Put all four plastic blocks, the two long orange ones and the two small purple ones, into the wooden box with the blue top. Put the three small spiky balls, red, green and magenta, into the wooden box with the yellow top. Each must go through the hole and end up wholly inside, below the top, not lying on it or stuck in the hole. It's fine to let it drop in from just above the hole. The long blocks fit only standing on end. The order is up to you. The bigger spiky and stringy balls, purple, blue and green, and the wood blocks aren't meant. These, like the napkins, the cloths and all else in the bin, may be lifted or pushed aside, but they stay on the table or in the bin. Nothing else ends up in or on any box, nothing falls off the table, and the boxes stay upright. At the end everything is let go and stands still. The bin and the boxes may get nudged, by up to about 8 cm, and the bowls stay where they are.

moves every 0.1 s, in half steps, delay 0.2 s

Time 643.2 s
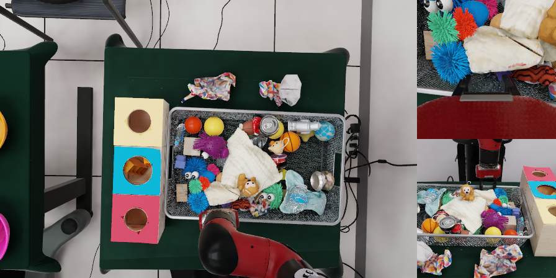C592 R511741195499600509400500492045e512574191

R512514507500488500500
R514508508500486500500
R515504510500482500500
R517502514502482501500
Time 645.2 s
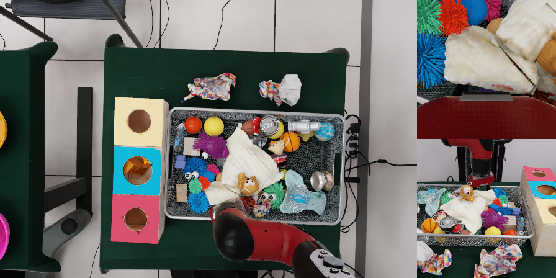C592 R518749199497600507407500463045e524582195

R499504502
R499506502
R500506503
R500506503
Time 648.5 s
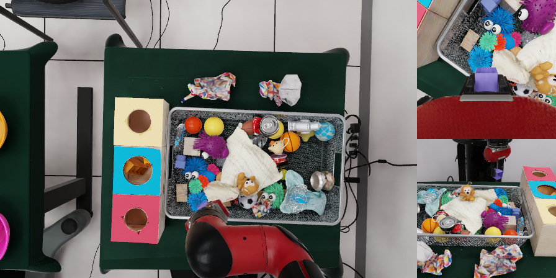C592 R501717202495600505420499440030e510553174

R451458533503480500490
R479482517504492501490
R497498500
hold
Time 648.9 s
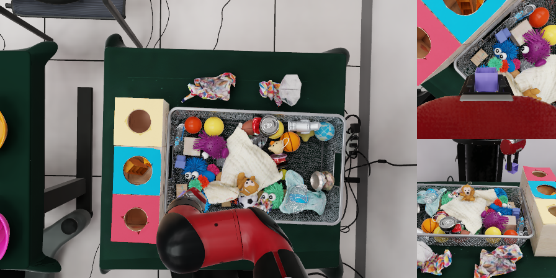C592 R489708209494600506431500428030e504548168

R497498498
R497498498
hold
hold
hold
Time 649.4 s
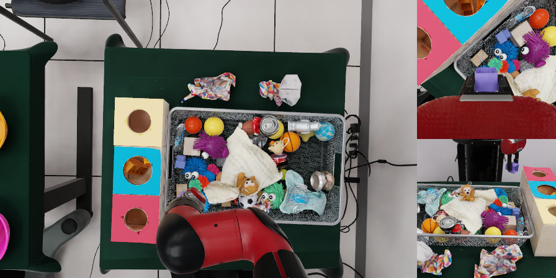C592 R489707209494600506431500427030e503548168

R487504507e486506505
R454514530499502502490e449522516
R411528555e404542529
R378540565e367558530
R366546558e350564520
R378542542500494497490e360560507
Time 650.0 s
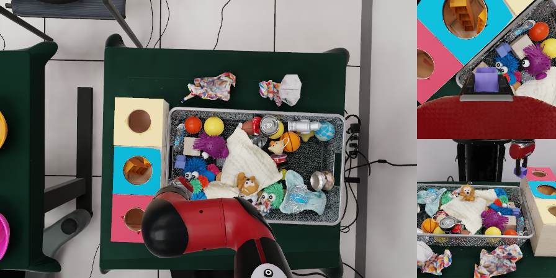C592 R482709215493600506429499429030e496551170

R417532522498494496490e399542500
R459516506e448522498
R490506500
hold
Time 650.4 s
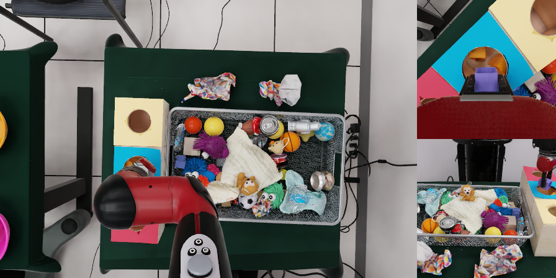C592 R459716225493600506431499427030e471561173

hold
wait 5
R502502501500500500517
R500500500500500500517
R500500500500500500514
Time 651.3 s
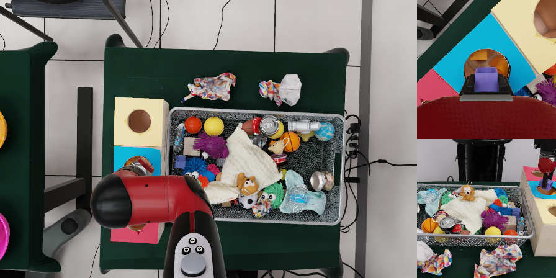C592 R459717225494600505432500427031e470562172

hold
hold
hold
hold
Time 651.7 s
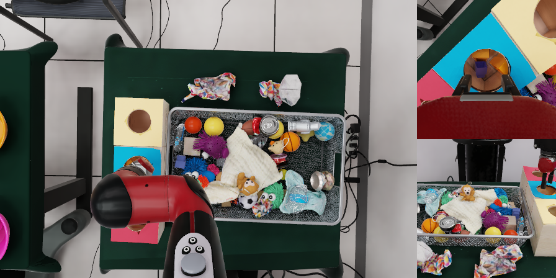C592 R459717225494600505432499427045e470562173

R528470504503490505500
R554440509505480509500
R585426518507478513500
R595428521508476516500
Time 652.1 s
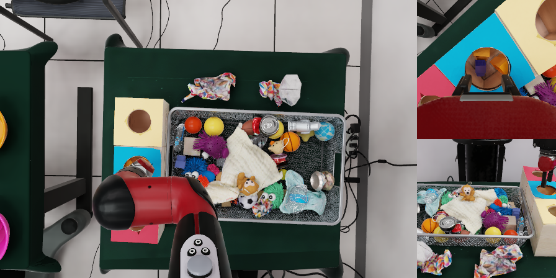C592 R461714225491599506437499422045e475560172

R566456513504490511500
R534480509
R503496500
R495500496
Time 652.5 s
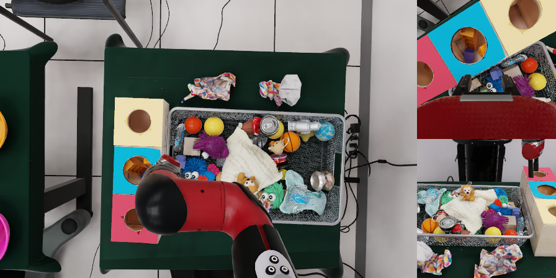C592 R475703228483598508447498415045e498552172

R497500498
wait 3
R501502498e506502502
R504508501500496503500e514506508
R508518503499490504500e524514518
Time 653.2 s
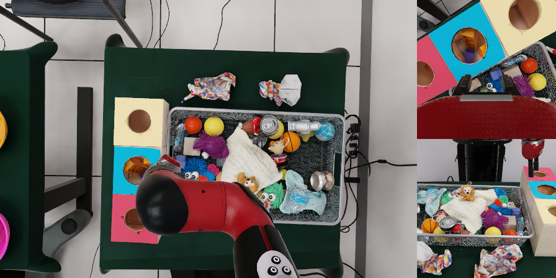C592 R474703228483598508448497415045e499552172

R512530501498490506500e533524529
R515540504498486509500e544532537
R520546503498484509500e555538540
R523552500500484510500e562542544
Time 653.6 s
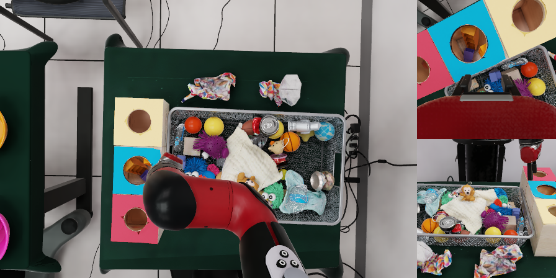C592 R475705228480598507454497411045e502553174

R525554504501484511500e568546543
R527556498500484513500e575550541
R527556498500484513500e579554539
R528556497500486513500e580556534
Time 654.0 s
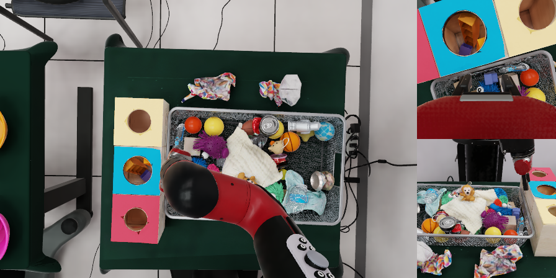C592 R479715230472596505470496405045e515562182

R528554499503486512500e576556529
R527552498504488511500e573552524
R523548493503490510500e568550520
R519540495503492510500e560544514
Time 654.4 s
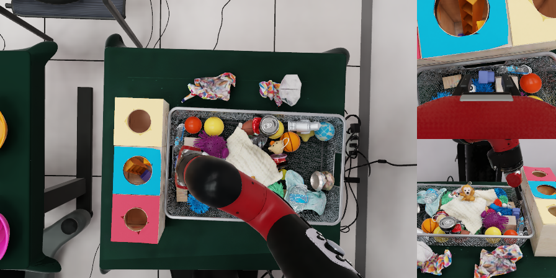C592 R485725231464593503484497401045e529572189

R517532498504492508500e550538511
R512526494502496504500e538528507
R507518495e525520504
R503508500e512510501
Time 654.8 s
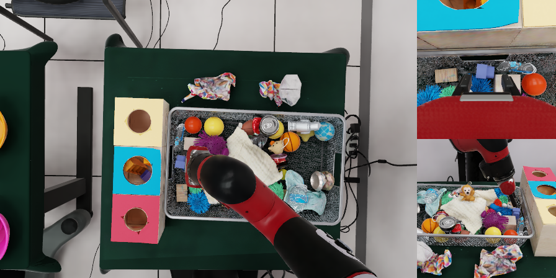C592 R488731230459591503492500400045e538579191

R502502504
hold
hold
hold
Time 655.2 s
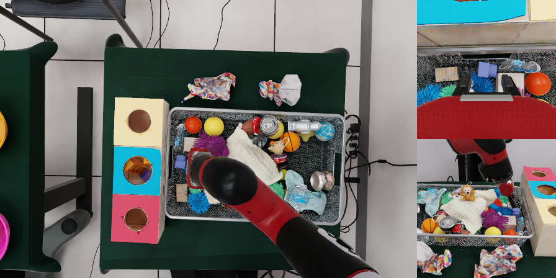C592 R489733229459591503492500400045e541581192

hold
R496512502
R492520504
R487524500
R488522499
R488520499
R490518500
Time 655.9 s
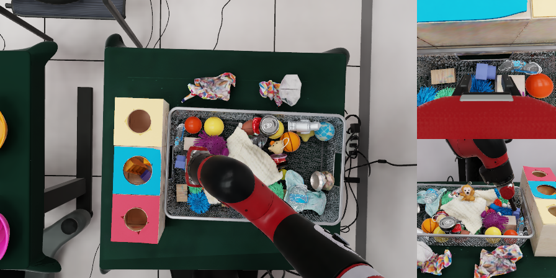C592 R487737230459591503492500400045e541584193

R493514499
R494512498
R496512499
R494512498
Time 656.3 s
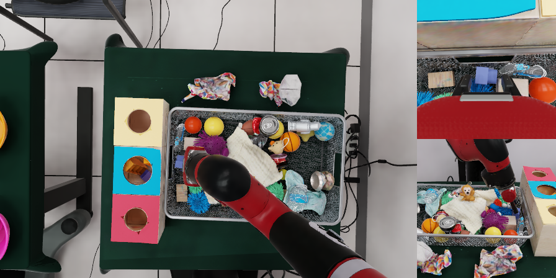C592 R486739230458591503492500400045e541587195

R496512499
R496510499
R496510499
R496508499
